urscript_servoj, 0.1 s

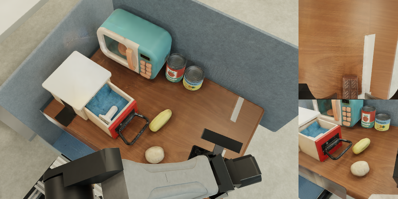R joints -44 96 56 -39 -18 -51, 226 -191 22, 35 9 -93, 16 -99 -3, 54. Camera 67 -134 747, 38 23 -90, 53 -85 0
servoj([-0.7678, 1.6680, 0.9831, -0.6863, -0.3134, -0.8889])
rq_move(70)

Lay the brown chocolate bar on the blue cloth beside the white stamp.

servoj([-0.7602, 1.6645, 0.9475, -0.6313, -0.2927, -0.8676])
rq_move(71)
